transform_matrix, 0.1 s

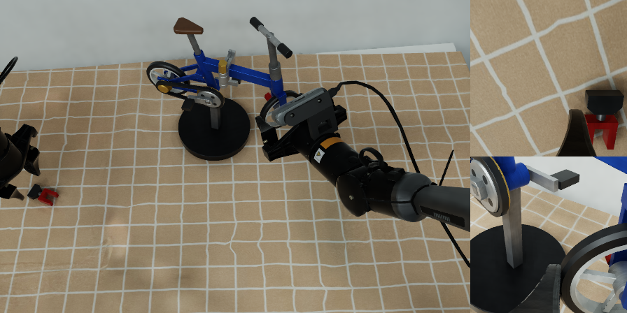R 441 -109 129, 86 32 -40, 38 -92 8, 79. L 406 346 50, 4 0 -100, 88 -48 3, 44. Camera 12 26 776, 48 -6 -88, -13 -99 0
right matrix: 0.338 0.381 0.861 0.441 0.224 -0.921 0.319 -0.109 0.914 0.085 -0.396 0.129; gripper: 0.079
left matrix: 0.481 0.876 0.037 0.406 0.877 -0.481 -0.004 0.346 0.014 0.035 -0.999 0.050; gripper: 0.044

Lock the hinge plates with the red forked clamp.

right matrix: 0.338 0.380 0.861 0.441 0.224 -0.921 0.319 -0.109 0.914 0.085 -0.397 0.129; gripper: 0.039
left matrix: 0.481 0.876 0.022 0.407 0.877 -0.481 -0.004 0.344 0.007 0.022 -1.000 0.031; gripper: 0.045
